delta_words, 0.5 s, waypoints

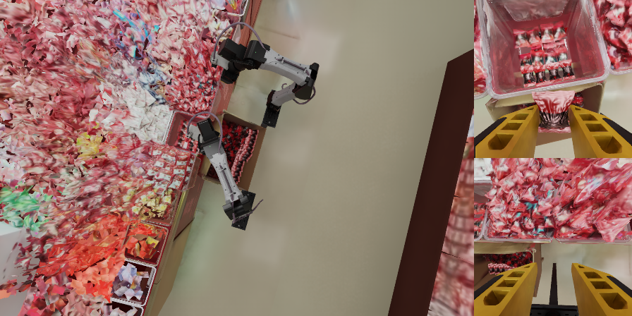R -54 921 451, -47 87 13, 26 0 96, 40. L -151 997 167, -31 91 27, 44 -11 89, 31. Camera 1182, 0 100 7, 100 0 0

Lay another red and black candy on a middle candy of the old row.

R left 1 tipaway 0 close 1 L left 32 up 13 away 14 tipaway 2 ccw 3 tipleft 2 close 2
